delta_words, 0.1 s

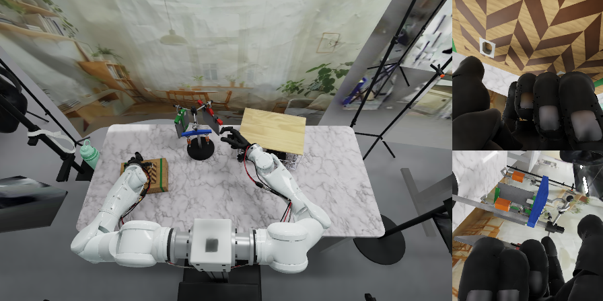R -29 971 670, -93 -36 3, 10 -34 -93, 40, tips -6 -120 195, 15 -159 195, 11 -119 113, 15 -111 103, 21 -115 96. L -460 1190 647, 43 82 39, -82 17 54, 47, tips -39 127 203, -30 177 203, -11 118 119, -7 115 105, 2 117 92. Camera 1289, -1 85 52, 100 1 0

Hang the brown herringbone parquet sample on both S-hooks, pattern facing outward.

R right 0 tipaway 0 close 1t500500500i500500500m500500500r500500500 L right 1 down 19 near 1 tipaway 0 open 2t500500500i500500500m500500500
